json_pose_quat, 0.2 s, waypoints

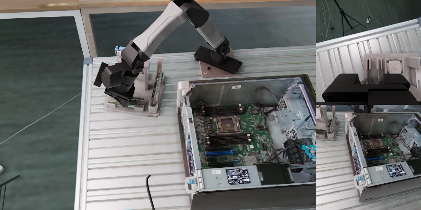R 399 -209 37, 14 -38 -92, -94 -35 0, 16. Camera 1035 308 1119, -51 -30 -80, -50 86 0
{"arm": {"position": [0.399, -0.209, 0.037], "rotation": [0.119, 0.803, -0.559, 0.168], "gripper": 0.016}}

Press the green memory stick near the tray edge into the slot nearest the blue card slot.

{"arm": {"position": [0.400, -0.208, 0.039], "rotation": [0.119, 0.805, -0.556, 0.167], "gripper": 0.012}}
